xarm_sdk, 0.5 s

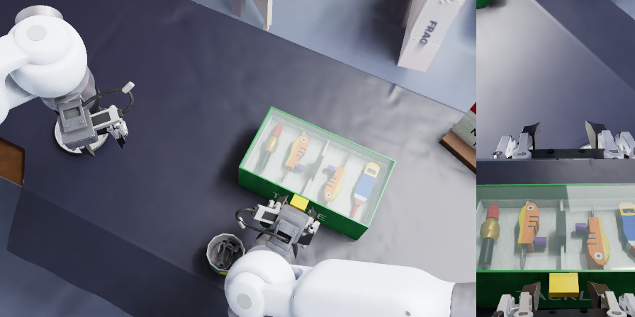R 481 -8 98, 69 -4 -72, -6 -100 0, 51. L 414 339 201, 1 0 -100, -64 77 -1, 49. Camera 170 -13 1026, 35 15 -92, 38 -92 0
right.set_servo_cartesian([480.9, -8.2, 98.2, -179.9, -43.9, -3.8])
right.set_gripper_position(482)
left.set_servo_cartesian([413.5, 338.5, 201.2, -179.7, 0.4, -140.0])
left.set_gripper_position(464)

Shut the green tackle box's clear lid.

right.set_servo_cartesian([453.7, -6.3, 131.3, -179.8, -44.0, -3.9])
right.set_gripper_position(491)
left.set_servo_cartesian([413.6, 338.8, 201.2, -179.6, 0.4, -140.0])
left.set_gripper_position(473)
